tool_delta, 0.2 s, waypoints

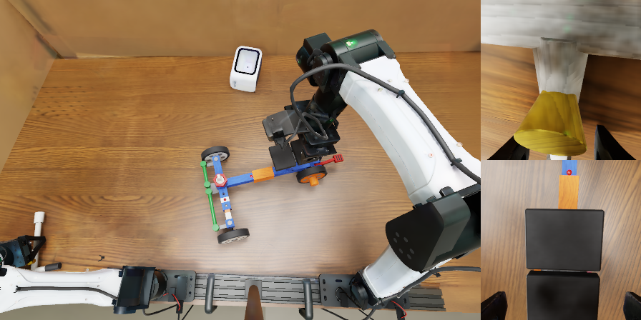R 106 534 258, -20 98 -9, -27 3 96, 79. L -606 730 67, 4 89 45, -97 14 -18, 41. Camera 748, -4 92 38, 100 5 0

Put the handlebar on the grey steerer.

R500500500500500500501 L499499503501500500499
